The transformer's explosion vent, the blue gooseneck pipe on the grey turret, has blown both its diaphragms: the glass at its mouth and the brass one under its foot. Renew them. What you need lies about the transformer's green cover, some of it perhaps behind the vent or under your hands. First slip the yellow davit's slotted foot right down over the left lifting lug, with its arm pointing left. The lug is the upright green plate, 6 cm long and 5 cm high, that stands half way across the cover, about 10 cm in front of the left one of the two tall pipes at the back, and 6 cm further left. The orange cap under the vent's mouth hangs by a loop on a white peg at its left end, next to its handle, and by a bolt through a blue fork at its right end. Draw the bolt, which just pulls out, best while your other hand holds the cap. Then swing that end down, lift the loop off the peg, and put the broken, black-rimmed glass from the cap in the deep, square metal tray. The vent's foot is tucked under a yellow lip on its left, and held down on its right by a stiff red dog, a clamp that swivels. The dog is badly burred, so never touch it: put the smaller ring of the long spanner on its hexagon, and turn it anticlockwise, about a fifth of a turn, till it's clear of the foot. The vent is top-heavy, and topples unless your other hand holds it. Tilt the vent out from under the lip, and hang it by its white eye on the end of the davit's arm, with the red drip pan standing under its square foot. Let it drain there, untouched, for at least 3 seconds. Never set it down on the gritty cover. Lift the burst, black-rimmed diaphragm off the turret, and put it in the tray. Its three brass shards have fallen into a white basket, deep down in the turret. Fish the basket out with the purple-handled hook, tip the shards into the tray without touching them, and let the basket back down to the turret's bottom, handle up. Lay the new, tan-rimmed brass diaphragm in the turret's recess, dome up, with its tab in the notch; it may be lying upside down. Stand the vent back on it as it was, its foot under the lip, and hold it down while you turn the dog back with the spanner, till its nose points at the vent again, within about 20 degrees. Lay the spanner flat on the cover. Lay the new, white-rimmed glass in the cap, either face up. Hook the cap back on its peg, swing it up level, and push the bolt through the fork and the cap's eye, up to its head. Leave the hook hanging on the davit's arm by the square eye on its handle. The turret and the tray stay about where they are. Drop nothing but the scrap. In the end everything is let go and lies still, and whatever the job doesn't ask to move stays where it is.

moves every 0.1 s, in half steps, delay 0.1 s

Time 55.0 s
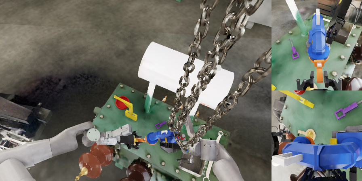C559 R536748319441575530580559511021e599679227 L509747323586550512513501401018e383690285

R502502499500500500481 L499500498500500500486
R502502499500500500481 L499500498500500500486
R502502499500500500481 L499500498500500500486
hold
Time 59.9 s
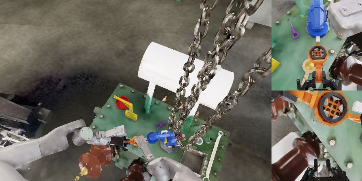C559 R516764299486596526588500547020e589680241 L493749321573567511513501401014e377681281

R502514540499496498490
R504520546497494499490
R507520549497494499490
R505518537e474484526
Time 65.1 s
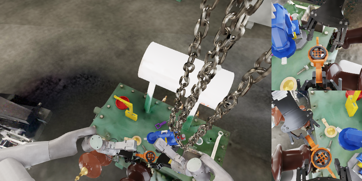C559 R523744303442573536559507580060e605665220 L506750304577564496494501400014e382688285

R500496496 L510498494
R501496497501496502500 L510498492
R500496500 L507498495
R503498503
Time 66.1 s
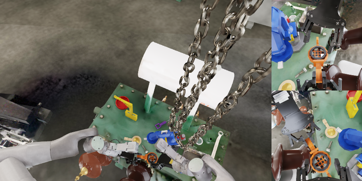C559 R523744303441572535557507582060e605665220 L508750302577564495492502400014e383689286

R494518502
R496516502
R496516502
R494516502
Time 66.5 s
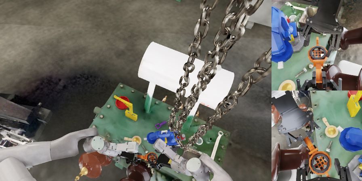C559 R522747303441573535556506582060e604667222 L508750302577564495492502400014e383689286

R494518502
R496514500
R497510499
R498504501
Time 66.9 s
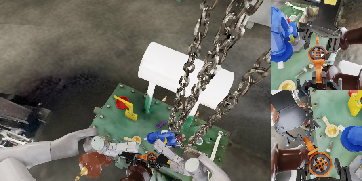C559 R522750304441573535556506582060e603668223 L508750302577564495492502400014e383689286

hold
hold
hold
R500502500500500500460
R500500500500500500460
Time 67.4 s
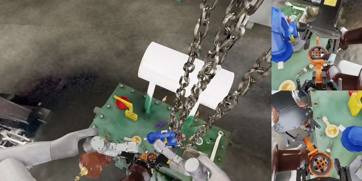C559 R522750304441573535556506582055e603668223 L508750302577564495492502400014e383689286

R500500500500500500460
R502500499500500500460
R502500499500500500460
R500500500500500500460
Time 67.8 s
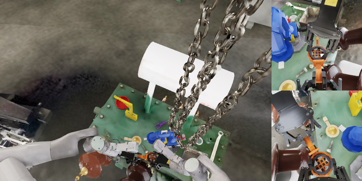C559 R521750304441573535556506583045e603668223 L508750303577564496492502400014e383689286

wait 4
R518476492497506497490
R535452485494510496490
R534454494498508496490 L498502505
R543476489498512494490 L499502507
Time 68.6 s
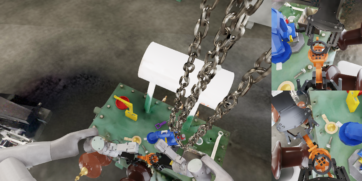C559 R525746302444575535559508580045e605665219 L508749302577563495492502400014e383689286

R557494474491518493490 L500502504
R563498474490520491490
R564502478491520493490 L479508522501496497490
R565502480491520493490 L459516541500492496490
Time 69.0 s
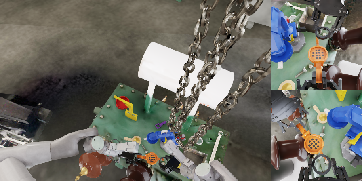C559 R536744297452580537569509572045e608663211 L508749303578563495492502400014e382688285

R570504482492520492490 L445526551499488498490
R569506493494518492490e507506465 L446526548498488496490
R570510501495520493490e506510472 L446526548498488496490
R568512507498520494490 L446526546499486498490
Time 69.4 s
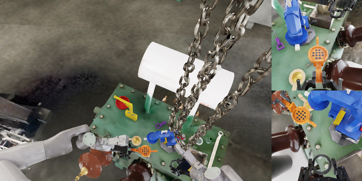C559 R550746295462584538579508561045e609662204 L499753313580560501499503400014e378684282

R567516511498518494490 L446524546499486498490
R565516521500516494490 L445524549498488496490
R564518523500516494490 L446524548498488496490
R559522523500516494490 L446526548499488498490
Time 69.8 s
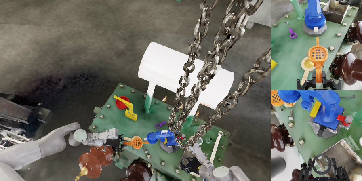C559 R564749299471586542586504551045e610663202 L488757322582557508508502400014e376682279

R556526526500516496490 L446526548499488498490
R554528525500514496490 L446524548498488496490
R535548516498508496490 L447524546498488496490
R514564507 L446524548498486496490
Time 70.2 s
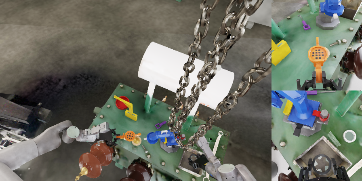C559 R575754304479586546591500542045e609665204 L478761332583554514516501401014e375681278

R504572498498502501490e495536515 L448524547498488496490
R503544497e498528505 L451524544499490498490
R498516496 L458522539501490497490
L467518531501492497490
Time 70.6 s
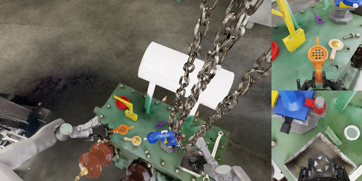C559 R577764304480587545591500541045e609670207 L469765342583552521524501403014e375682278

L472516522499494498490
L479510517499494498490
L487516510
L495518504
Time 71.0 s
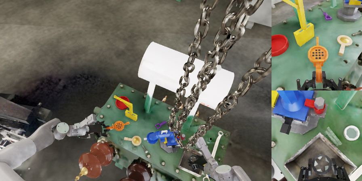C559 R577764304480587545591500541045e609670207 L463768347582551525529501404014e376684279

L498518501
L498516501
L497514499
L497514499
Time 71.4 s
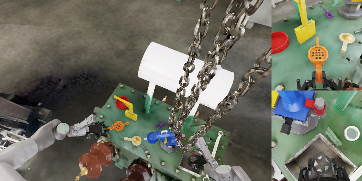C559 R577764305479587546591500541045e609670207 L463771347582551525529501404014e377686279

L497514499
L499512498
L499506498e500512494
Le500508494
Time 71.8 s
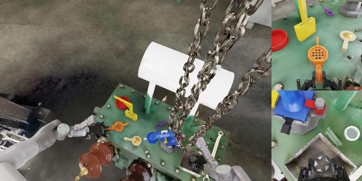C559 R577764305479587546591500541045e609670207 L463773347582551525529501404014e377687279

hold
hold
hold
R500502500500500500514 L500500500499498498520
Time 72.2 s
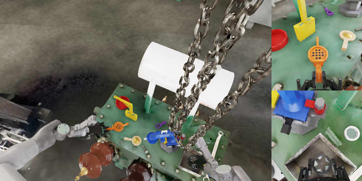C559 R577764305479587546591500541045e609670207 L463773347582551525529501404014e377688279

R500502500500500500514 L500500500499498498520
R500500500500500500512 L500502500500500500517
hold
hold
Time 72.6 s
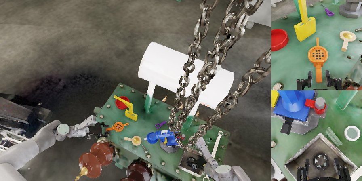C559 R577764304479587545591500541057e609669206 L463773347582551525529500404033e377688278

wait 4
R505456491 L485472495
R509412481 L468442490
R529412501506516500500 L472458494
R544438518511530500500 L488488498
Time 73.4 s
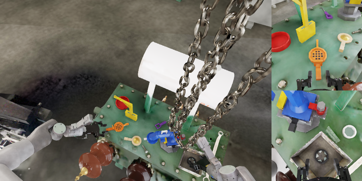C559 R578754302480587546592501539057e610667202 L459767346582550525529500404033e375683277

R550470522508534499500
R554486525507536497500
R555508529503534492500
R557520533501532487500
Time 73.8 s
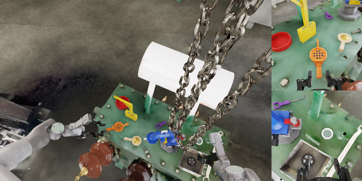C559 R589748308495584554599497515057e610666200 L458766346582551525529501404033e374682277

R531516522501518491500
R527524519500518494500
R549536523499530492500
R530530516498520494500e493528525
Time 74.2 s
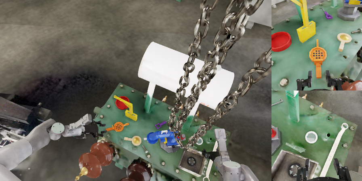C559 R598752313511583554599490496057e609669205 L458766346582551525529500404033e374682277

R521530509496520502500e492528518
R529536507499528507500
R523530503500520504500
R518526501498520505500
